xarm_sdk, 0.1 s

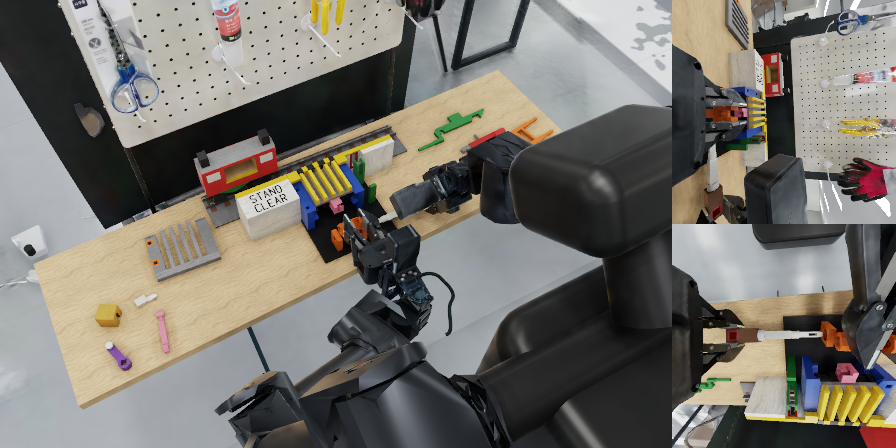R 465 -146 141, 43 0 -90, 90 0 43, 22. L 456 26 188, 100 1 -6, 0 -100 -5, 23. Camera -75 335 1080, 50 -26 -83, -45 -89 0
right.set_servo_cartesian([464.9, -146.5, 140.7, 154.4, 0.0, 90.1])
right.set_gripper_position(176)
left.set_servo_cartesian([455.5, 25.5, 188.4, -141.5, -85.2, -38.3])
left.set_gripper_position(183)

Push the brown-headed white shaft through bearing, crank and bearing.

right.set_servo_cartesian([464.9, -146.4, 140.6, 154.4, 0.0, 90.0])
right.set_gripper_position(0)
left.set_servo_cartesian([454.3, 27.5, 181.3, -171.3, -86.1, -8.5])
left.set_gripper_position(0)
